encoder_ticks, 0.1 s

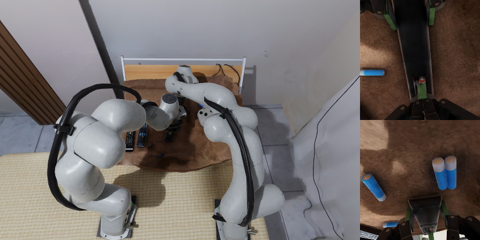R joints 17 47 10 -78 12 101 36, 535 25 14, -49 12 -86, -24 -97 0, 50. L joints -9 8 -21 -139 6 146 -20, 421 52 38, 0 1 -100, -24 -97 -1, 0. Camera -121 -5 1112, 51 0 -86, 4 -100 2
2245,2583,2157,1158,2181,3196,2458,50,1944,2139,1803,470,2120,3707,1815,0

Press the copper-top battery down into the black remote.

2245,2583,2157,1158,2181,3196,2458,10,1943,2146,1804,471,2125,3714,1811,0
